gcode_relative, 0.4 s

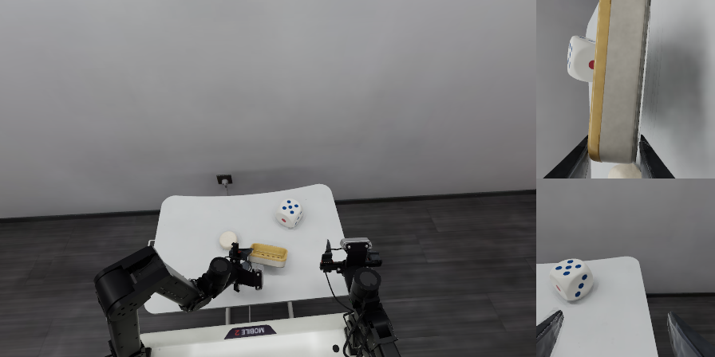R 242 -301 185, 97 -3 -25, -4 -100 -2, 83. L 272 -14 80, 64 -60 -48, -54 9 -84, 36. Camera -88 -61 952, 62 -4 -79, -9 -100 -2

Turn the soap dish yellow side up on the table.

T2 G91 G1 X-0.7 Y-0.3 Z-11.7 A0.2 B-0.6 C-0.2 S0.0
